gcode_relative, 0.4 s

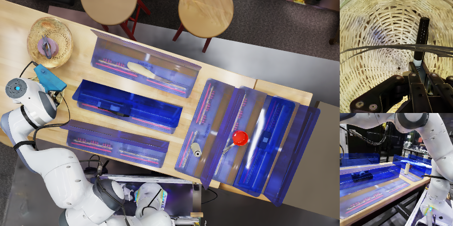R 548 452 23, -19 17 -97, -66 -75 0, 10. Camera 650 -110 1101, -16 0 -99, 0 -100 0

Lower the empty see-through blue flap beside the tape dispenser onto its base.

G91 G1 X2.0 Y-9.0 Z48.7 A-0.8 B-0.4 C-1.5 S24.4
